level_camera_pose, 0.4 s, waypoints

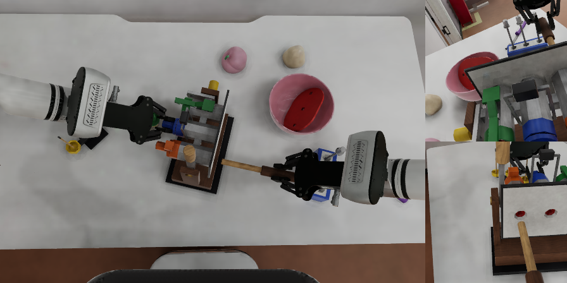R 146 624 114, -69 71 16, 23 0 97, 18. L -74 633 212, 78 63 6, -21 35 -92, 17. Camera 782, 3 96 27, 100 -3 0
R536656279431571516523500597018 L481658303578563506479535408017

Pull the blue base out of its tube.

R536656279431571516523500597000 L471659305576564507476539411000
